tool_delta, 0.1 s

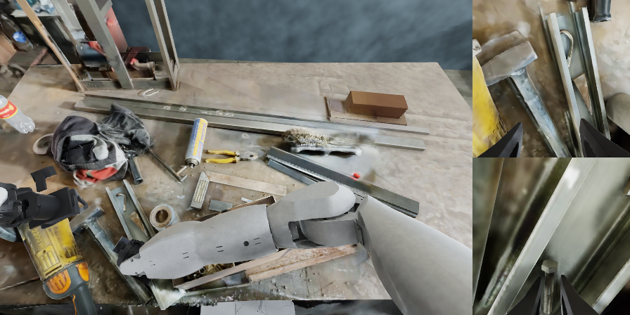R -252 783 105, -13 99 9, 43 -2 90, 16. L -441 621 215, 6 96 27, 92 -16 35, 50. Base. Head 0 58. Camera 807, 0 85 53, 100 0 0

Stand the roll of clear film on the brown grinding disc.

R501497488500500500499 L500500500500500500501 B500500500 E500501
